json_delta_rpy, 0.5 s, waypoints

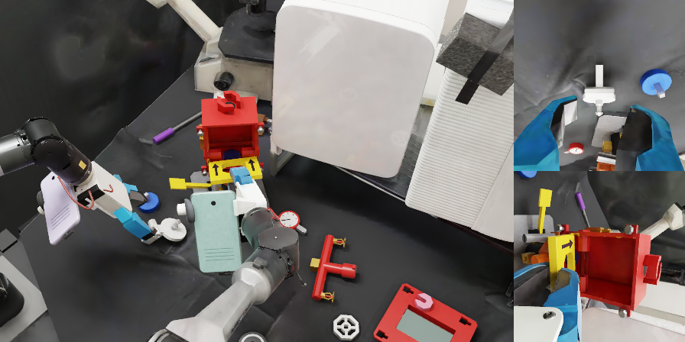R 394 -54 200, 55 72 -43, 31 30 90, 10. L 279 93 88, 31 -20 -93, 56 83 1, 54. Camera -191 -482 1119, 53 34 -78, 54 -84 0

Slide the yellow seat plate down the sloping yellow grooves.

{"right": {"position": {"x": -2.8, "y": 2.1, "z": 3.6}, "rotation": {"roll": 0.6, "pitch": 0.2, "yaw": -3.7}, "grip": 0.00}, "left": {"position": {"x": 0.0, "y": 0.0, "z": 0.1}}}
